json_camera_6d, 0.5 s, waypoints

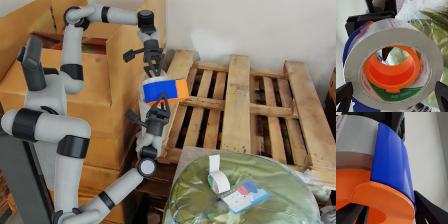R -21 -48 1123, 21 -94 25, 25 -20 -95, 47. L -43 -127 1179, 15 97 -18, -13 20 97, 89. Camera 1053, 0 -82 -57
{"right": {"position": [-0.021, -0.048, 1.123], "rotation": [-0.946, -0.260, -0.195, 0.250, -0.200, -0.947], "gripper": 0.047}, "left": {"position": [-0.043, -0.127, 1.179], "rotation": [-0.979, 0.124, -0.159, -0.133, 0.200, 0.971], "gripper": 0.089}}

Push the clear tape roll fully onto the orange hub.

{"right": {"position": [-0.022, -0.050, 1.120], "rotation": [-0.946, -0.256, -0.197, 0.251, -0.198, -0.947], "gripper": 0.003}, "left": {"position": [-0.042, -0.113, 1.174], "rotation": [-0.980, 0.129, -0.150, -0.122, 0.201, 0.972], "gripper": 0.090}}
